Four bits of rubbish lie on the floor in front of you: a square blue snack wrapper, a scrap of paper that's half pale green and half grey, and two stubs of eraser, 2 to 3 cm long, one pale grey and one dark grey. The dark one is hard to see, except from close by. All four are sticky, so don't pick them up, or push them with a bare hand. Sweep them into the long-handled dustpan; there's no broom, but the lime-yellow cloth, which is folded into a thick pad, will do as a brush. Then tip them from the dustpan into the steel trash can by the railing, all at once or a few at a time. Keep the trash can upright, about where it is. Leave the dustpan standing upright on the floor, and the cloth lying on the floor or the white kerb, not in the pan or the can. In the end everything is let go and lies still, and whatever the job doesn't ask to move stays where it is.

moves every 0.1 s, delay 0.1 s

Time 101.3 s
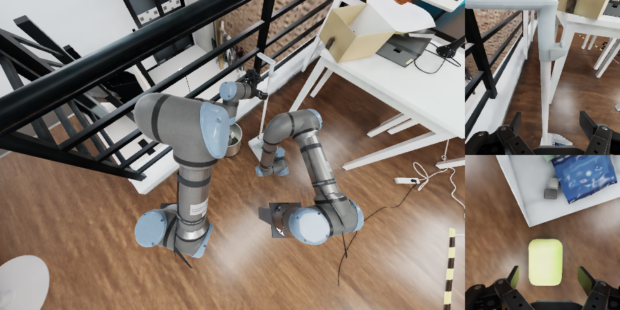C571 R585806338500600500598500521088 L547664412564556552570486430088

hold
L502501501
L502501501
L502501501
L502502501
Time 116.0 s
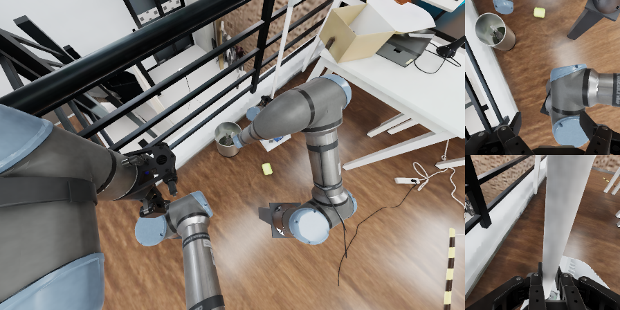C571 R570706413551566556581486443021 L453603265500600500539500408088

R500428501
R500448501
R500469501
R500483501
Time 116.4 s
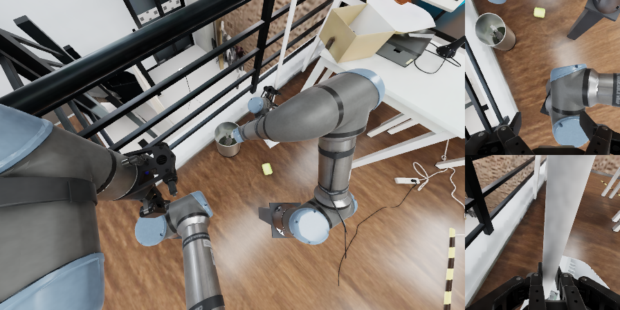C571 R570690413551565556581486443021 L453603265500600500539500408088

R500492501
R500498501
R500503501
R500505501
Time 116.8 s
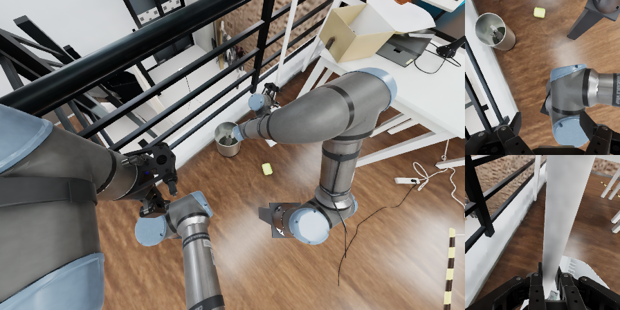C571 R570686413550565556581487443021 L453603265500600500539500408088

R500505500
R500505500
R500505500
R500503500
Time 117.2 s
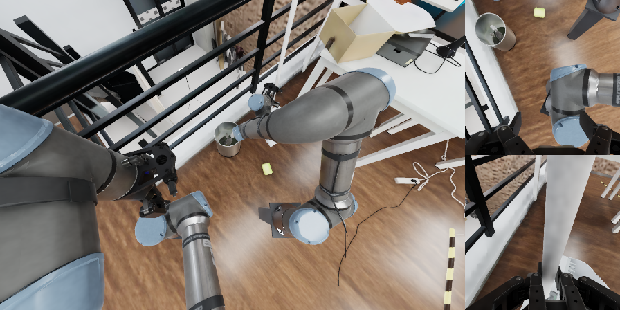C571 R570687413550565557581487443021 L453603265500600500539500408088

hold
hold
hold
hold
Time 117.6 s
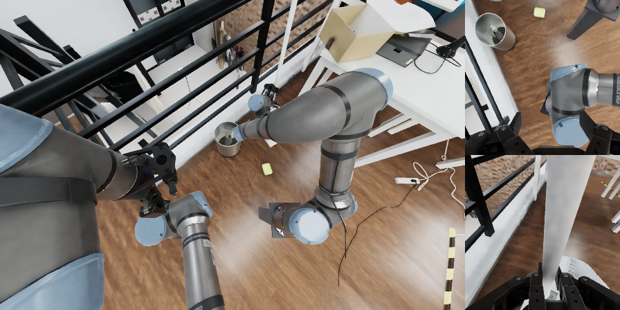C571 R570688413550565556581487443021 L453603265500600500539500408088

hold
R493501500499498500490
R473506499498492501490
R442513497495482503490
R403522492493470505490
R367530483491457506490
R386526484493463505490
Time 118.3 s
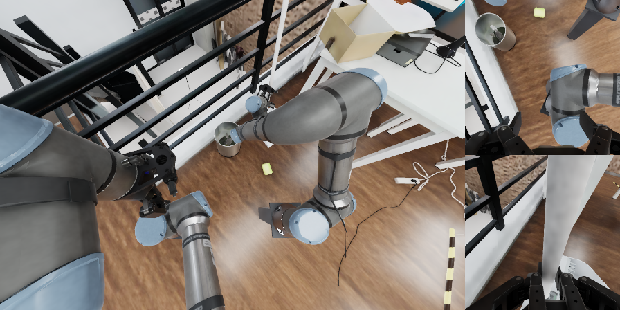C571 R555691412539569561590487458021 L453603265500600500539500408088

R363527472493455505490
R397519476496466503490
R370520461496456504490
R401514468497466503490
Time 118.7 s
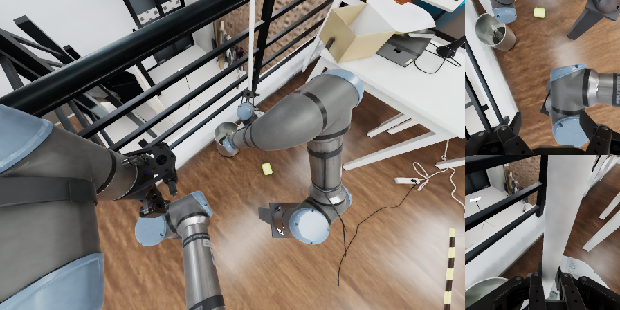C571 R529696408517573566598489486021 L453603265500600500539500408088

R372514449498454503490
R402510458499464503490
R376509438501453503490
R405506449501464503490
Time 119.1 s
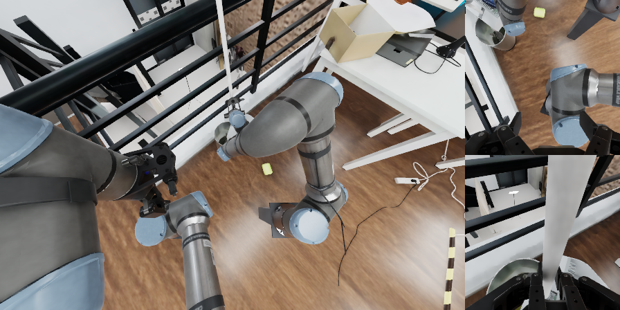C571 R498700397490575566597492523021 L453603265500600500539500408088

R385504429503454503490
R413503443503465503490
R399500424505457503490
R394497410508452504490
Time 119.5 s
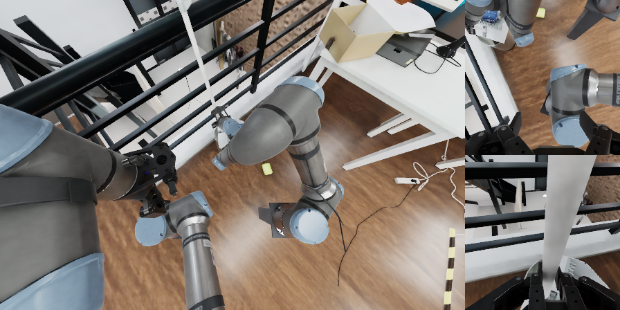C571 R474700383467573560584494554021 L453603265500600500539500408088

R415497424507461503490
R418494418508460504490
R431494424507465504490
R445494436506471504490
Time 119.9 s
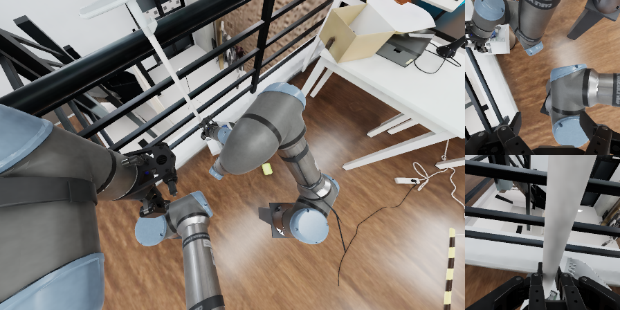C571 R452699364446568549561492579021 L453603265500600500539500408088

R462496453504479503490
R478498470503487502490
R489499483502493501490
R495500491501497500490
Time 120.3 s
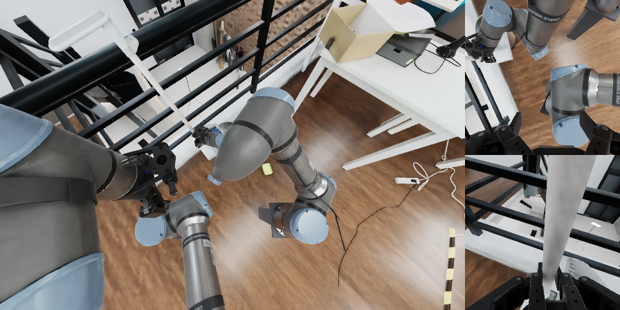C571 R443698354437565542548490587021 L453603265500600500539500408088

R497501495
R499501497
hold
hold
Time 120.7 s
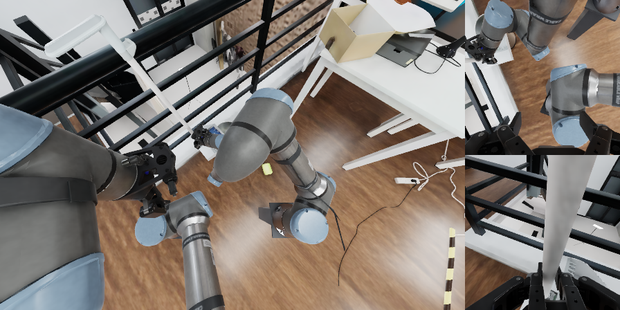C571 R443698352436565542547490588021 L453603265500600500539500408088

hold
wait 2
R510490509495500506490
R521479518490500512490
R525476521489500514490
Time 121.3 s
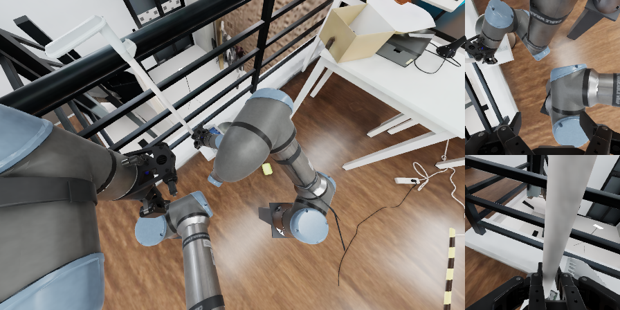C571 R444698353435564540547492588021 L453603265500600500539500408088

R524475521489500514490
R521477519491500513490
R519480517492500511490
R517482516493500510490
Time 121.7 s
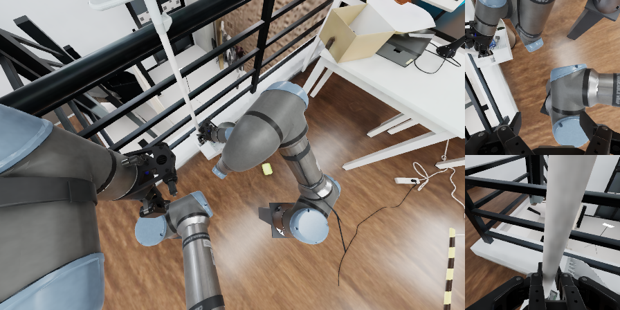C571 R450693358428560534547506588021 L453603265500600500539500408088

R516483515493500509490
R516485515494500509490
R517486516494500509490
R517486516494500509490
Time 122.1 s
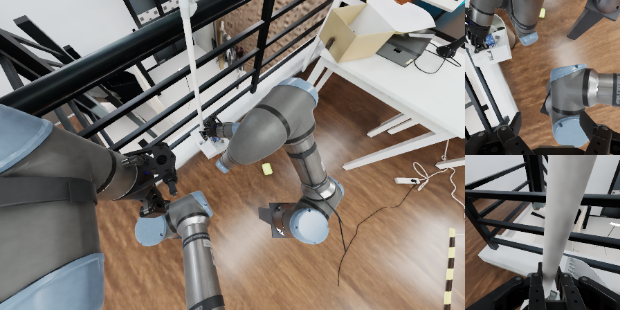C571 R454690361424557531546514588021 L453603265500600500539500408088

R518488516493500509490
R518490516493500509490
R518490516493500509490
R518491516493500509490
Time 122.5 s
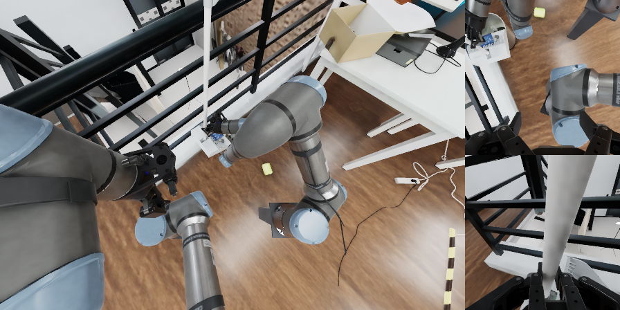C571 R457687364420553528545521587021 L453603265500600500539500408088

R518491516493500508490
R519491516493500508490
R519492515494500508490
R519492515494500508490
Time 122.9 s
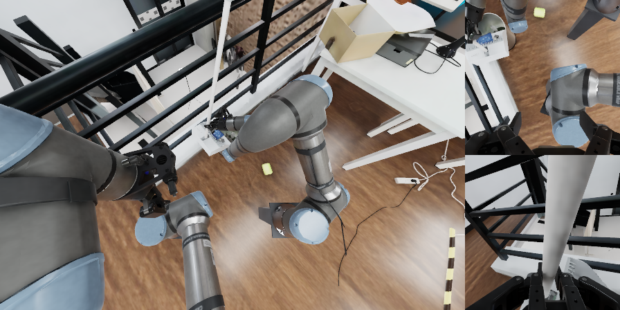C571 R462685368417549526543529585021 L453603265500600500539500408088

R519493515494500508490
R515493513495500507490
R515494514494500507490
R515494514494500507490
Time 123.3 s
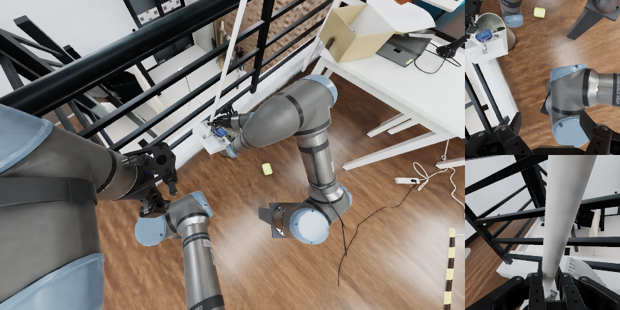C571 R466684371413544523541537584021 L453603265500600500539500408088

R516494515494500507490
R517494516494501507490
R518494517493501507490
R518493518493501507490
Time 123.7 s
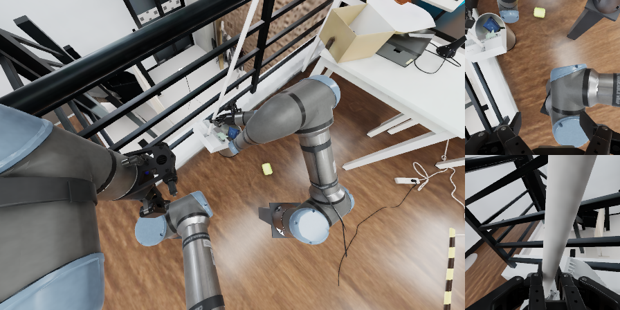C571 R469683374411541521539542582021 L453603265500600500539500408088

R515494515494501506490
R515495516494501506490
R515496516494501506490
R516497517493501507490
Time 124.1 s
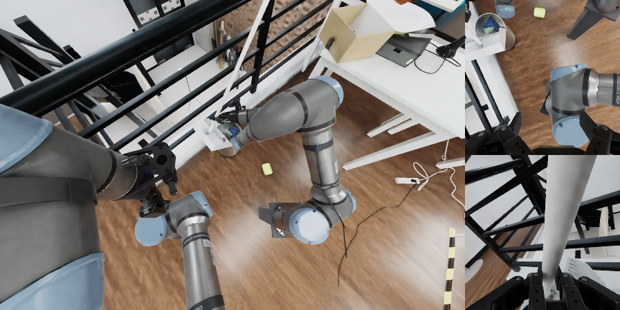C571 R474681378409537520537549579021 L453603265500600500539500408088

R517497518493501507490
R518497518493501507490
R518497518493501507490
R516497516494501506490
